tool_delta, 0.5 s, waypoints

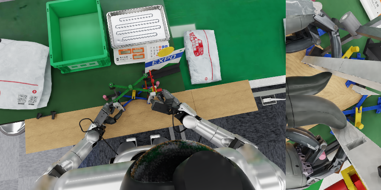R 41 851 175, -86 51 -9, -5 10 99, 13, tips 62 144 96, 66 140 131, 26 100 80, 23 99 84, 8 124 87. L -111 904 133, 95 15 26, 27 -10 -96, 13, tips 37 -137 102, 22 -133 143, -11 -109 87, -17 -111 85, -26 -133 88. Camera 1008, 0 98 22, 100 0 0

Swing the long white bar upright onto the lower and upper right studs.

R499493499506502498487t500500501r500500500 L500508503497500499487t500500500i500500500m500500500
